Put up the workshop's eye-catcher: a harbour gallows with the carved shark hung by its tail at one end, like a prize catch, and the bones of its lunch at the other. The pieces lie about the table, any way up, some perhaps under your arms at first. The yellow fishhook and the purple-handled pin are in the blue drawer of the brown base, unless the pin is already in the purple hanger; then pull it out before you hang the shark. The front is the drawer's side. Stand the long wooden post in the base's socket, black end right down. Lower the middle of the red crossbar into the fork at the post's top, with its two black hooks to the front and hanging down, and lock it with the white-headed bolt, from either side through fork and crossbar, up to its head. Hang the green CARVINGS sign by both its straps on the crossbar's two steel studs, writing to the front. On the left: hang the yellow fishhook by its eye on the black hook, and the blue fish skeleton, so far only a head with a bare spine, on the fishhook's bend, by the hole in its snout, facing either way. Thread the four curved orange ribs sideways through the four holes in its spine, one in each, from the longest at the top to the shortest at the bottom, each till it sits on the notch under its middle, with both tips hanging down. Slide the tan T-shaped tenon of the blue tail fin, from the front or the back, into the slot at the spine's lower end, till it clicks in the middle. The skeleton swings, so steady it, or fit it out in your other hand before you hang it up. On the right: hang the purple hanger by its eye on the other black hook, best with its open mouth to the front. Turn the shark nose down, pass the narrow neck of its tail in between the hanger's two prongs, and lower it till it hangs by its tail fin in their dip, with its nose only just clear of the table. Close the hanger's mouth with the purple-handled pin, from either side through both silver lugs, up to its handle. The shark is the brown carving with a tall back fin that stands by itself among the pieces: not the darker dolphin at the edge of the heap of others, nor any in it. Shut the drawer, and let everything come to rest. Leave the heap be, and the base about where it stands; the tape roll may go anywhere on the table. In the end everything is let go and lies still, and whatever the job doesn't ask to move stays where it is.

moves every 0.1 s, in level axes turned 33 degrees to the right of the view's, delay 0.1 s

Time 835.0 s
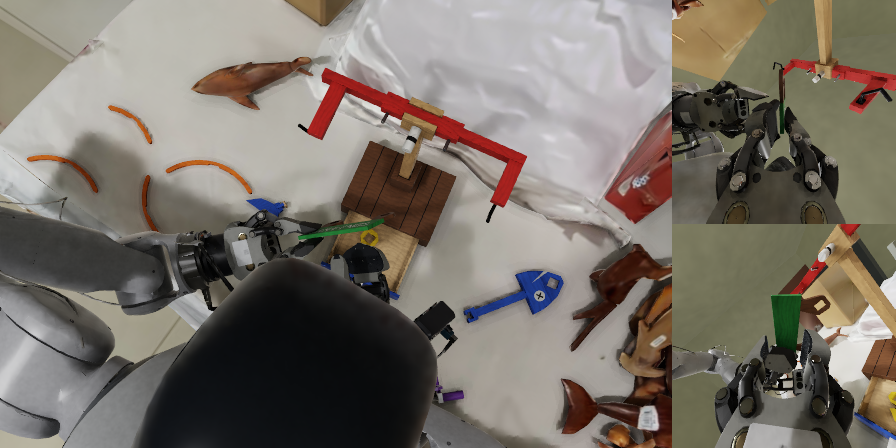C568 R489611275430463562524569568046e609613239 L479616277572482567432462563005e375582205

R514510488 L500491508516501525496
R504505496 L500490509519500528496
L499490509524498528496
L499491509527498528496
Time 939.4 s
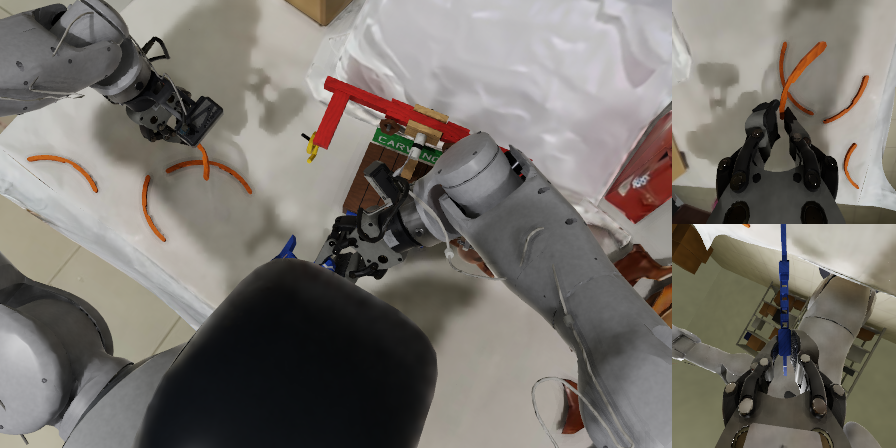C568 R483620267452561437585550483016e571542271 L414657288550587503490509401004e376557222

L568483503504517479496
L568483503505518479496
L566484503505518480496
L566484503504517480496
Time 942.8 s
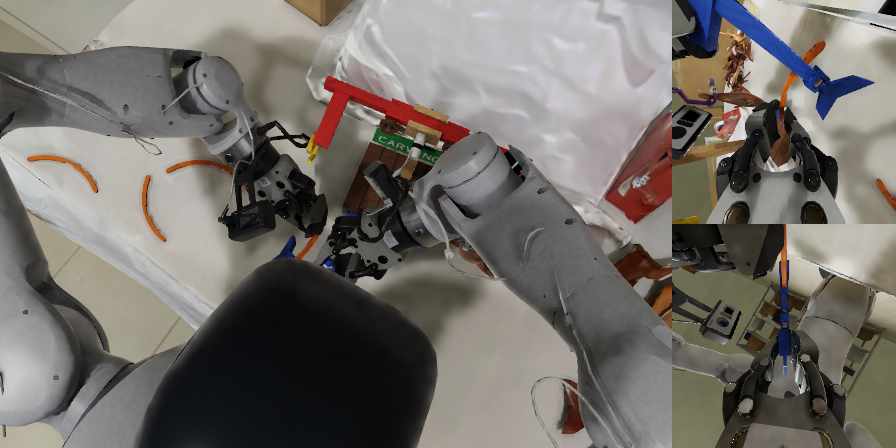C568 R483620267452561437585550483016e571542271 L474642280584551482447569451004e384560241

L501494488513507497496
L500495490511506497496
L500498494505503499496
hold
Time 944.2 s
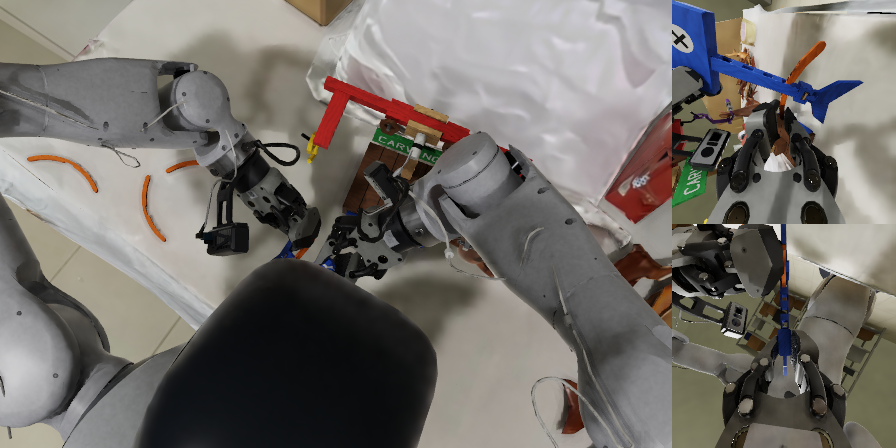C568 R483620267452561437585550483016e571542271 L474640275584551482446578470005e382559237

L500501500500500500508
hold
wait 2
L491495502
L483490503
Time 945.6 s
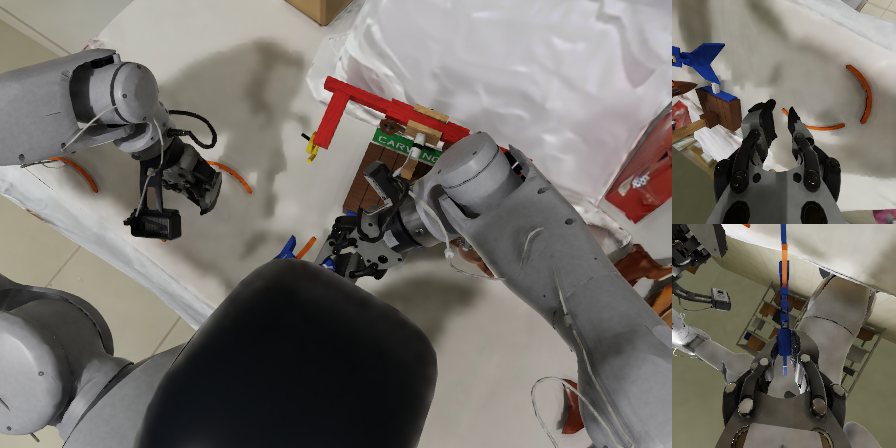C568 R483620267452561437585550483016e571542271 L428652269541591494415536463014e373562207

L448520488502494522500
L456517488502495519500
L463515489501496516500e500497491
L468513491501496514500e500493497
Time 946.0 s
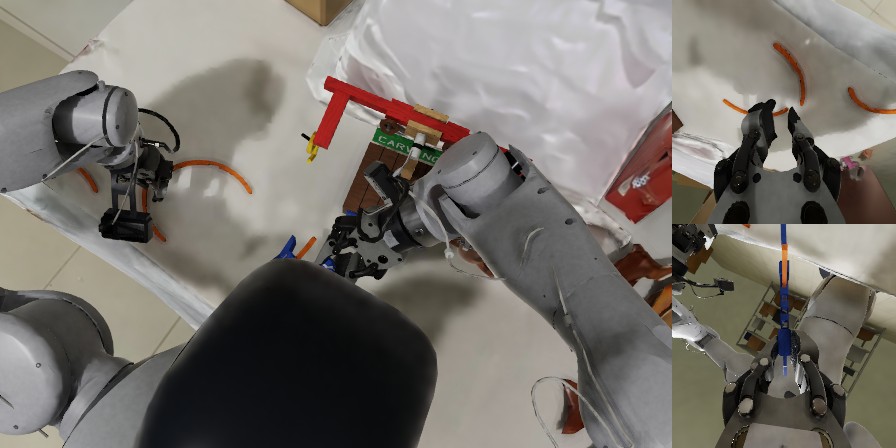C568 R483620267452561437585550483016e571542271 L406661264510600499410509456014e373567198

L482508493500498509500
L497503496
hold
hold
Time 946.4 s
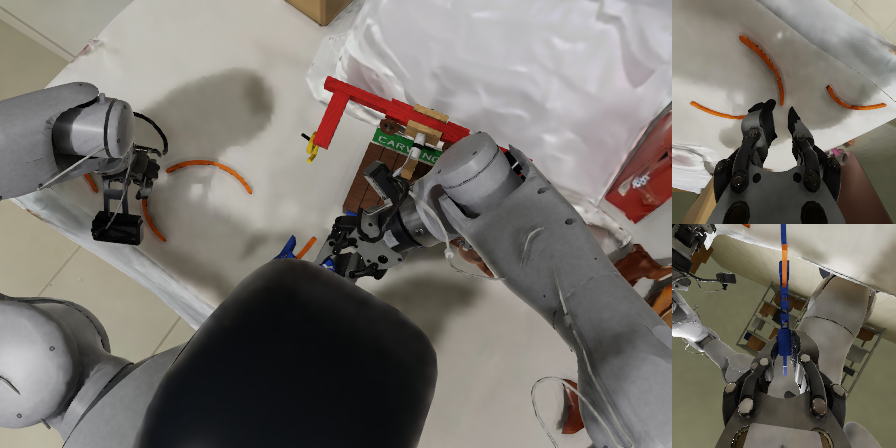C568 R483620267452561437585550483016e571542271 L400664262500600500411500454014e373565197

hold
L500510501
L500522502
L499527499
L498525498
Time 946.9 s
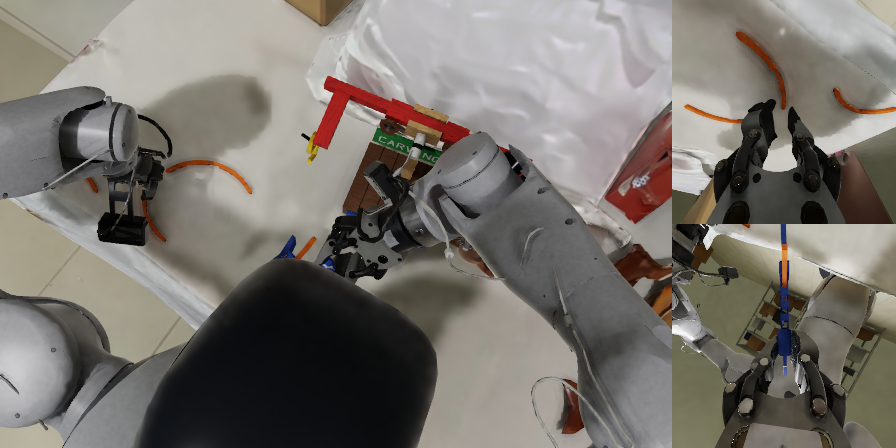C568 R483620267452561437585550483016e571542271 L400669263500600501411500454014e373565201

L498518498
L499511498
L500505499499500500485
L500502499499500500485
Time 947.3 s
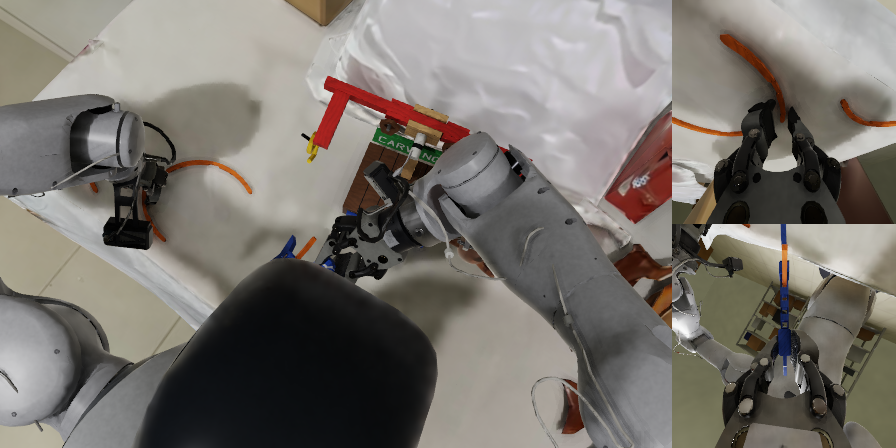C568 R483620267452561437585550483016e571542271 L400675263499600500411500454010e373564206

L499501499500500500495
hold
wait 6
L502488498499498499496
L505475498498497498496
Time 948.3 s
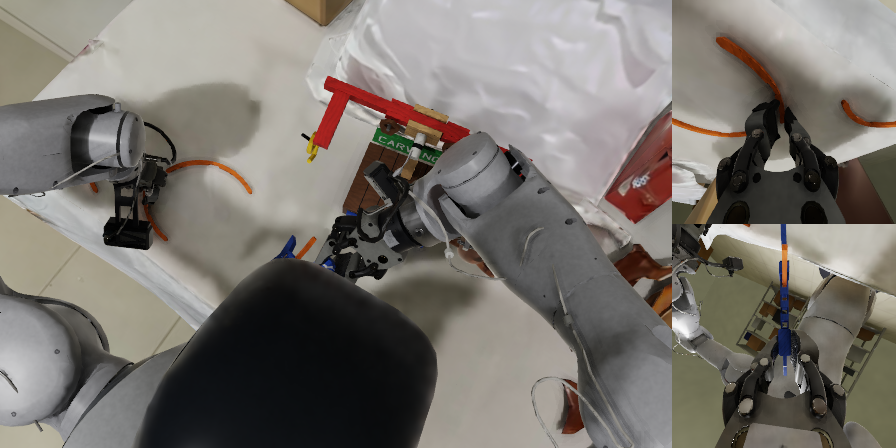C568 R483620267452561437585550483016e571542271 L400675262500600499411499454005e373564206

L523469499492488491496
L538470495486479485496
L544472493484476483496
L546474492483474483496
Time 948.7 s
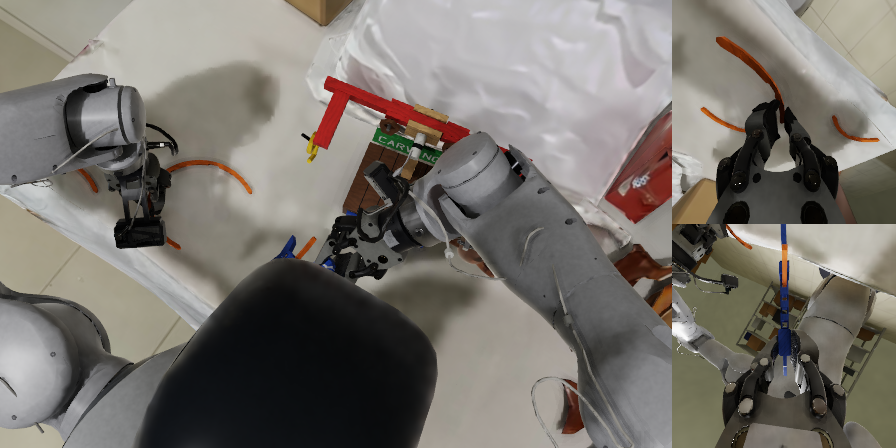C568 R483620267452561437585550483016e571542271 L411664258517597484424503435005e373564205

L545476493482475481496
L524485497490485492496
L529480494487481490496e504471517
L541473490482474485496e504474513
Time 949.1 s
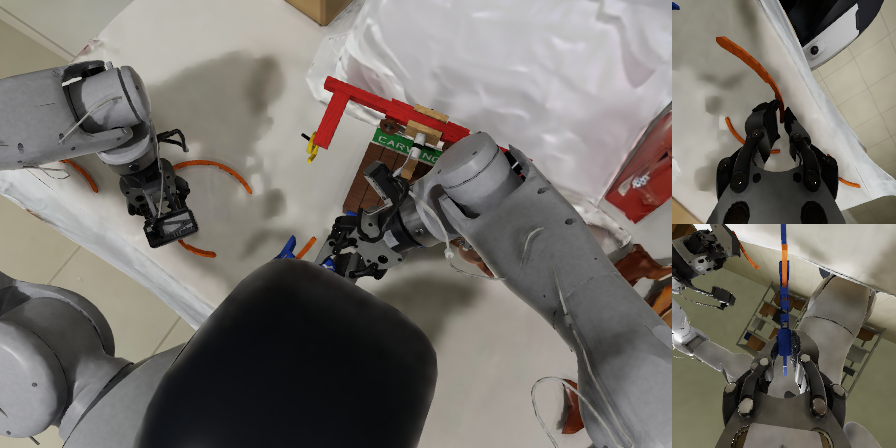C568 R483620267452561437585550483016e571542271 L427657254543586473447500415005e373560209

L544472489480471483496
L545475488480473482496
L546476488481474481496e503486504
L541483490485480487496e505479514
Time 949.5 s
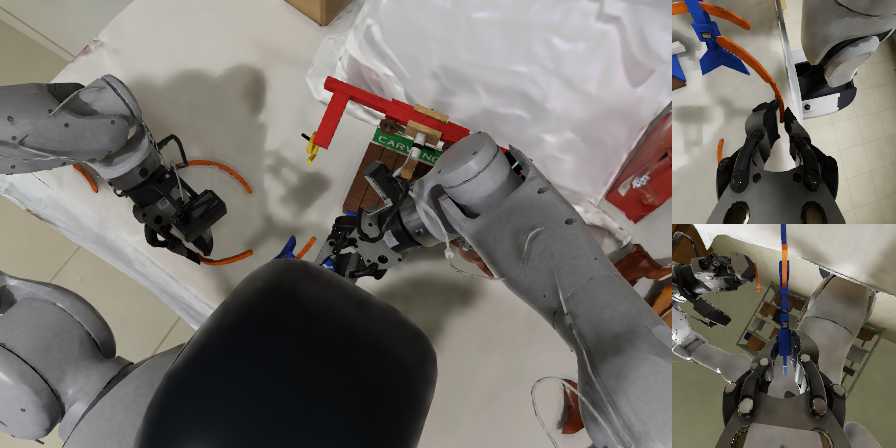C568 R483620267452561437585550483016e571542271 L446646250574563476483483403005e374555211

L533491488487486493496
L527497491491492496496
L520502494494496499496e505495520
L512501500498498499496e505492519
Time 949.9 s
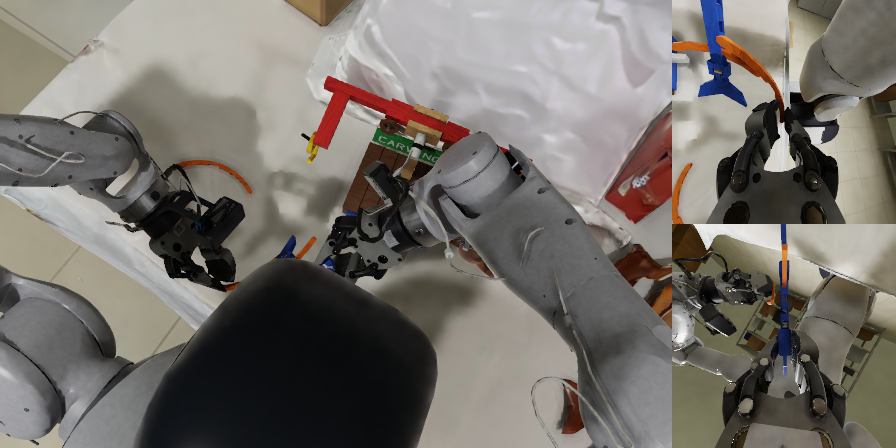C568 R483620267452561437585550483016e571542271 L459643246584552483500468405004e375551214

L504500497
hold
L501498502
L501498502
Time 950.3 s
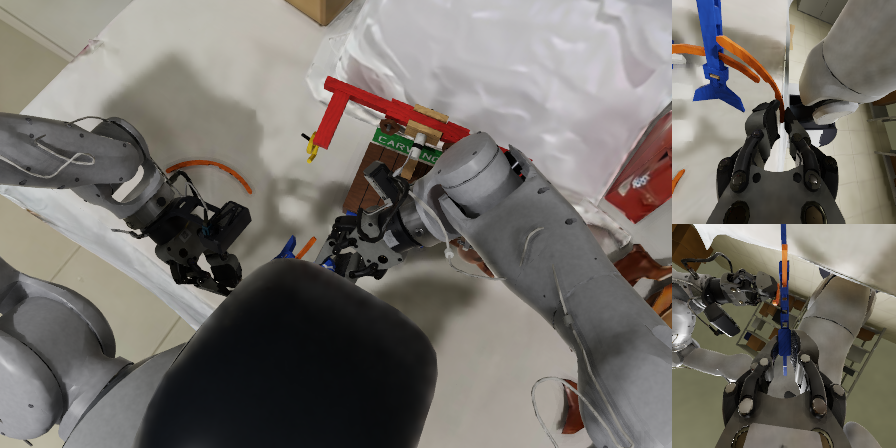C568 R483620267452561437585550483016e571542271 L461644246584551482500466406004e376550219

L501498502
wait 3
L505502499499500500496
L509504498498500501496
L509504497e507494519
L508503497498501501496e508493520
L505500497495499502496
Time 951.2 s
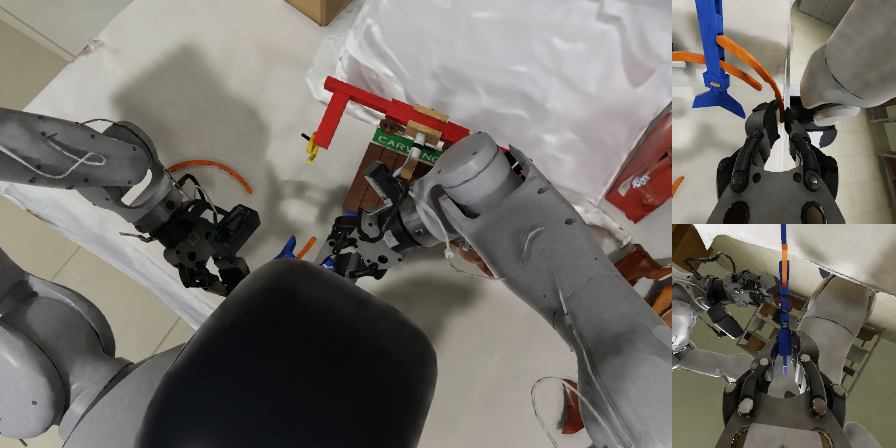C568 R483620267452561437585550483016e571542271 L464644246584551482501465406004e377549223

L504497500493497502496
L503496501493497501496
L503497501494497501496
L502498501497498501496e506492509
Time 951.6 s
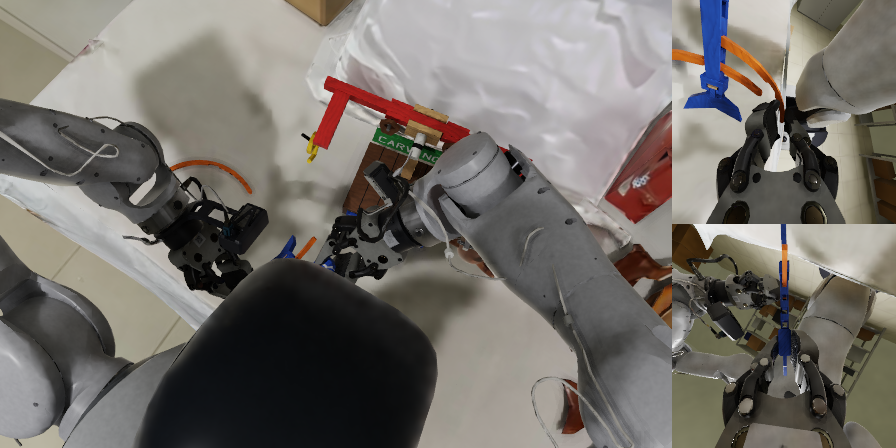C568 R483620267452561437585550483016e571542271 L466643246584551481506457410004e380546227

Le504494506
hold
hold
hold
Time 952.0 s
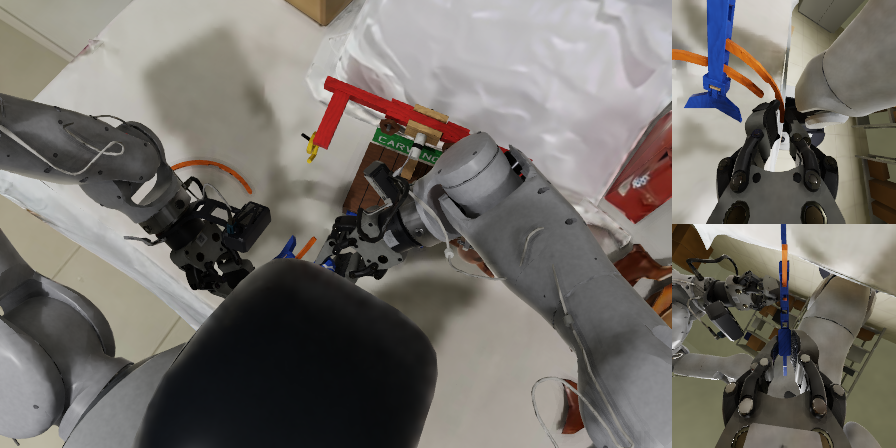C568 R483620267452561437585550483016e571542271 L466643246584552481507455411004e381544230

L503496502495496501496
L506492504490492502496
L507490506486491504496
L508489508483490504496
L508490511482490504496
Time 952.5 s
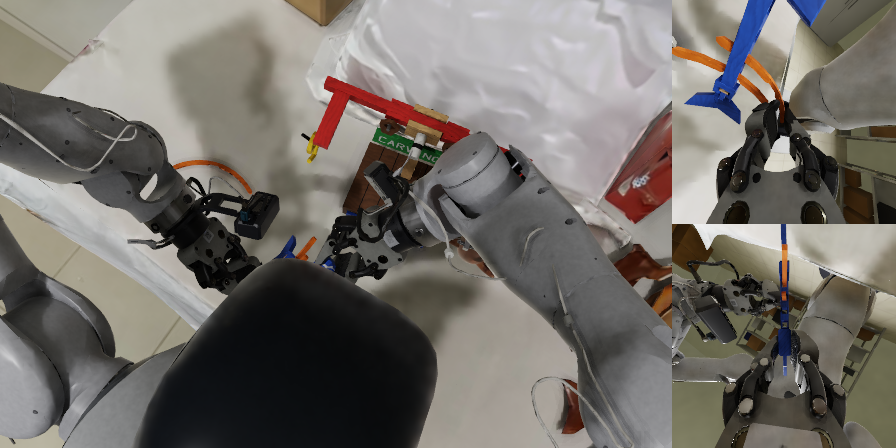C568 R483620267452561437585550483016e571542271 L469640249584551483519441421004e386539234

L508491512482490504496
L506493512484491504496
L505495510486493504496
L504496508489494503496
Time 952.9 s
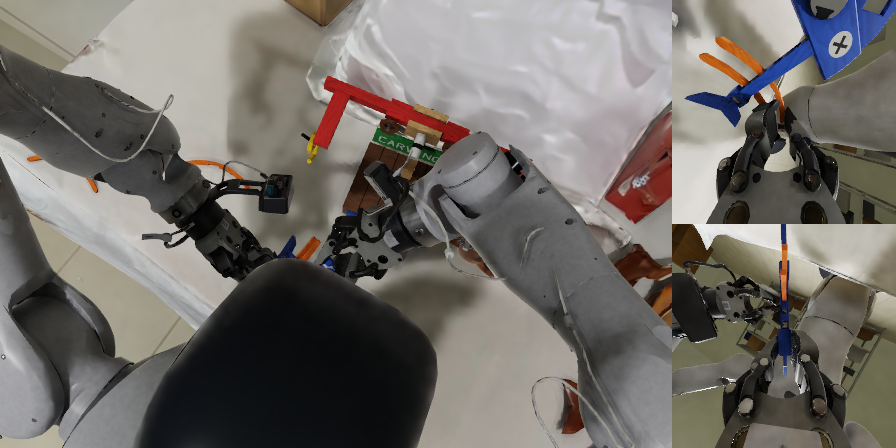C568 R483620267452561437585550483016e571542271 L472636254584551482533425443004e396531243

L502498507491495502496e505498504
L501499504495498501496e497502498
L501499503
hold
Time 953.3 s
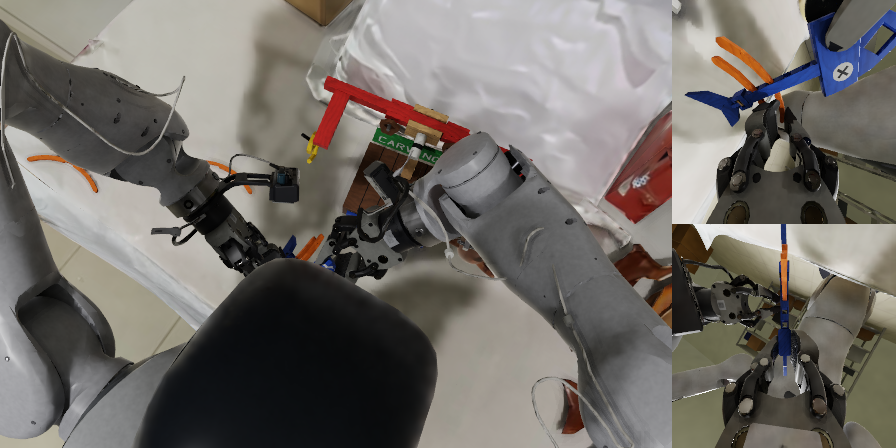C568 R483620267452561437585550483016e571542271 L473635256584551481538421453004e400529246

hold
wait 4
L499502500
L498503500
L498502500e492505496
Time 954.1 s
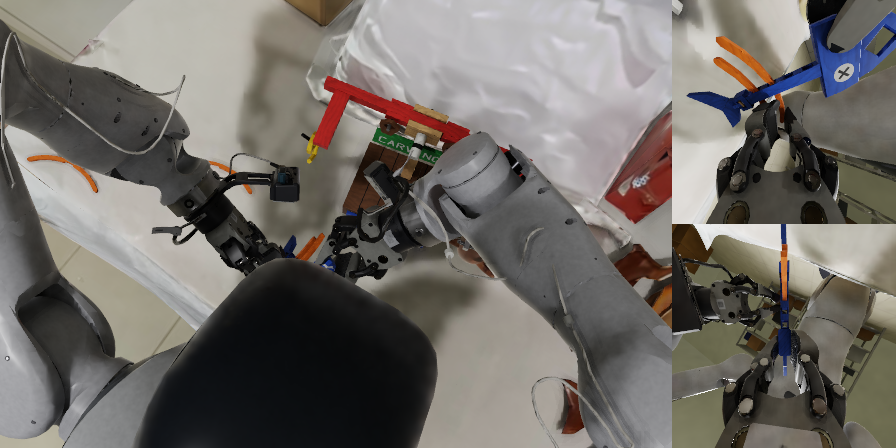C568 R483620267452561437585550483016e571542271 L473635256584551482538421453004e399529246

Le493504495
L500500501500499500514
L500501501500499500511
L500500500500500500508
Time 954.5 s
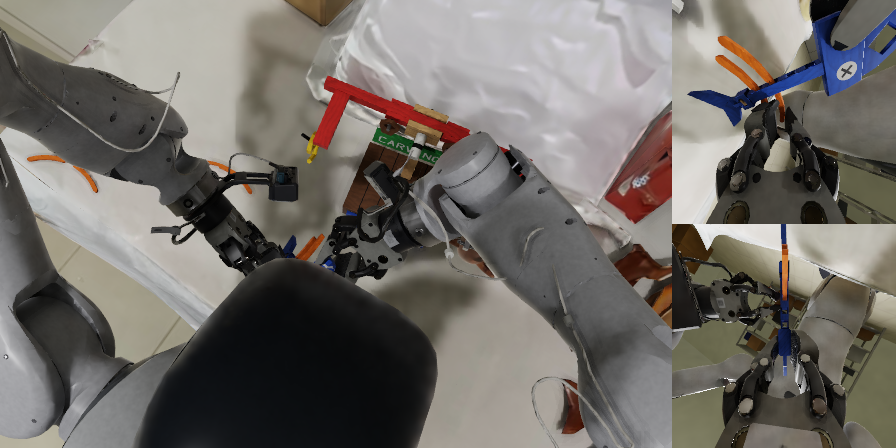C568 R483620267452561437585550483016e571542271 L473635256584551482538420453010e398531245

hold
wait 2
L492495502
L483490504
L464496506496490505500e485490472
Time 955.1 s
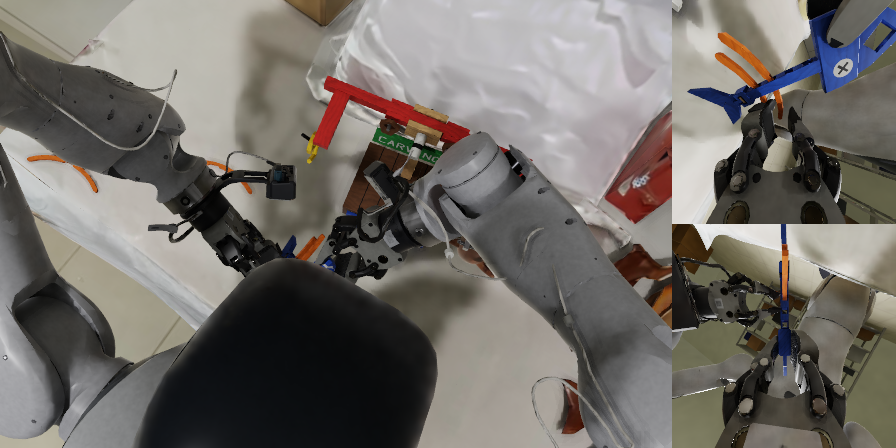C568 R483620267452561437585550483016e571542271 L471634256584550481537420453014e397529243

L449503505492480510500e483486464
L450509501490476512500
L454514499489476513500
L450518496487473514500e501487482
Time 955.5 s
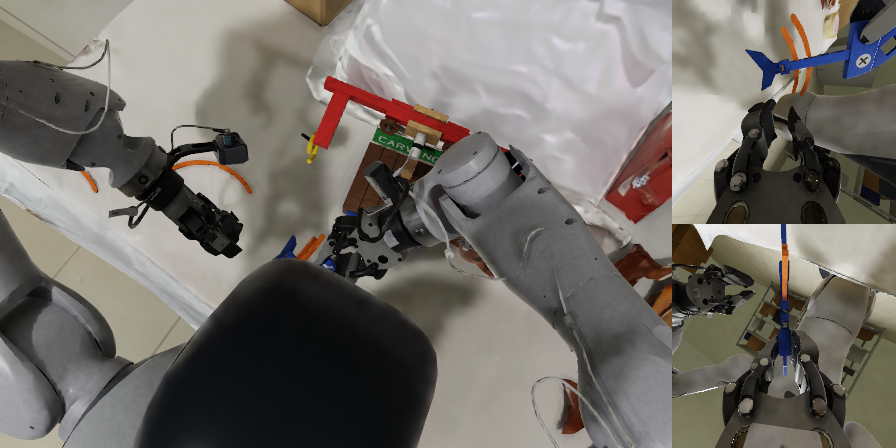C568 R483620267452561437585550483016e571542271 L452636258579561497558422476014e394524234

L445520496486470516500e501488483
L445519496486469515500
L444519495486470515500
L443520495485470516500
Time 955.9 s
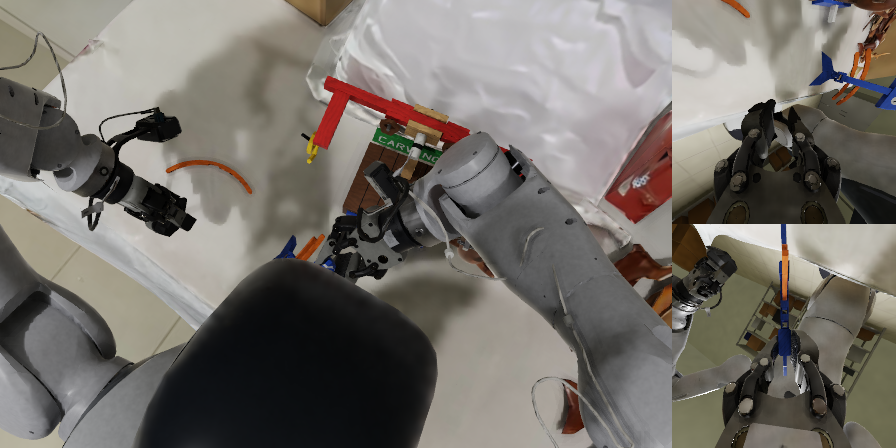C568 R483620267452561437585550483016e571542271 L429645258561578514575437521014e396519230

L444520494485470516500
L444520494485470515500
L444520494485470515500
L446519496486472515500
